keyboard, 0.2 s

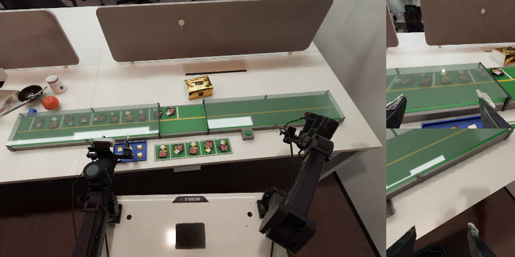R 421 701 403, 26 78 58, 91 0 -41, 57. L -303 722 408, 2 8 100, 100 2 -3, 88. Camera 866, 1 84 54, 100 -1 0

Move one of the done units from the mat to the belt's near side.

R> a1
